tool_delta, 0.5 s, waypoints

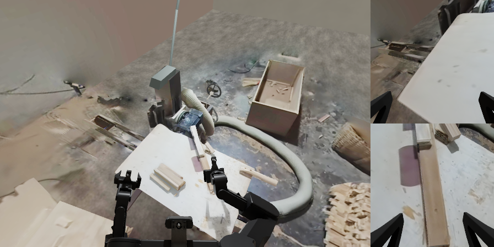R 138 991 490, -9 77 63, 99 2 11, 71. L -353 994 490, -10 33 94, 95 30 -1, 99. Camera 1117, -1 75 66, 100 2 0

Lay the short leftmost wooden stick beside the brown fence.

R510440498501479479489 L498468491504500511499
